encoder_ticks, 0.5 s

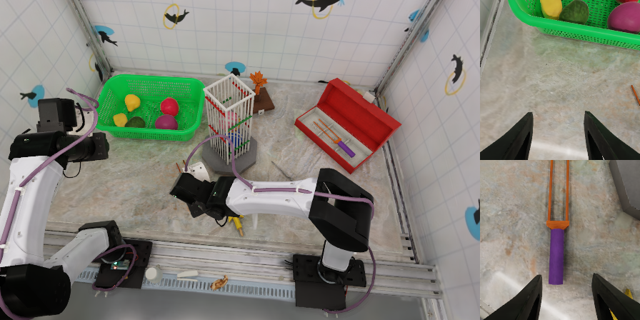R joints 75 102 66 -28 19 38, 164 76 81, 45 31 -84, 54 -84 -3, 40. L joints 11 53 54 -58 -1 0, 231 356 200, 55 12 -83, 21 -98 0, 40. Camera -156 -47 829, 52 2 -85, 8 -100 2
2902,3205,2799,1727,2268,2483,40,2175,2647,2663,1394,2041,2051,40

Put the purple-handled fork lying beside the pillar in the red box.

2917,3233,2830,1726,2323,2501,40,2175,2647,2663,1394,2041,2051,40
